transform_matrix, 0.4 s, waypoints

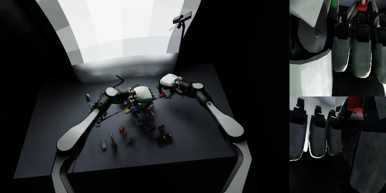R 568 -149 81, -38 76 -52, -90 -45 1, 18, tips 51 95 64, 57 54 70, 21 75 0, 32 74 -16, 44 72 -32. L 485 -27 104, -59 -27 -76, 38 -92 2, 9, tips 37 -89 65, 38 -58 71, 15 -76 5, 30 -74 -7, 46 -73 -20. Camera 135 9 953, 45 -5 -89, -11 -99 0
right matrix: 0.226 -0.895 -0.384 0.568 -0.474 -0.446 0.760 -0.149 -0.851 0.011 -0.525 0.081; gripper: 0.018; thumb: 0.051 0.095 0.064; index: 0.057 0.054 0.070; middle: 0.021 0.075 0.000; ring: 0.032 0.074 -0.016; little: 0.044 0.072 -0.032
left matrix: 0.708 0.384 -0.592 0.485 0.278 -0.923 -0.266 -0.027 -0.649 0.024 -0.760 0.104; gripper: 0.009; thumb: 0.037 -0.089 0.065; index: 0.038 -0.058 0.071; middle: 0.015 -0.076 0.005; ring: 0.030 -0.074 -0.007; little: 0.046 -0.073 -0.020

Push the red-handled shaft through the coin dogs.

right matrix: 0.226 -0.895 -0.385 0.568 -0.474 -0.446 0.759 -0.149 -0.851 0.011 -0.525 0.081; gripper: 0.011; thumb: 0.051 0.096 0.064
left matrix: 0.707 0.386 -0.593 0.485 0.280 -0.922 -0.266 -0.029 -0.649 0.022 -0.760 0.095; gripper: 0.000; middle: 0.016 -0.076 0.005
